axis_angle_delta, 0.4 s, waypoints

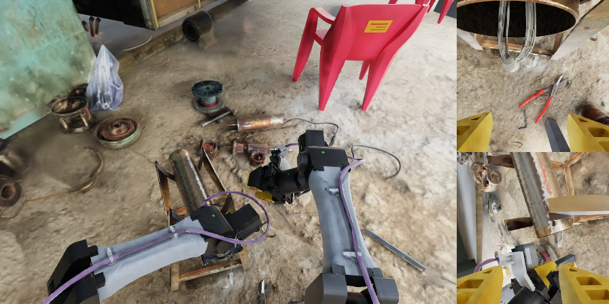R 286 -147 598, 30 74 -61, -8 -61 -79, 40. L 204 -45 445, 34 4 -94, 29 -96 7, 56. Camera -91 -66 1124, 70 -3 -71, -7 -100 -3

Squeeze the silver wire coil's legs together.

right position: 0.0 0.0 0.0; rotation: 0.12 0.80 -0.59 0.6; gripper: 4.0
left position: -1.7 0.5 1.7; rotation: 0.08 -0.97 0.24 1.3
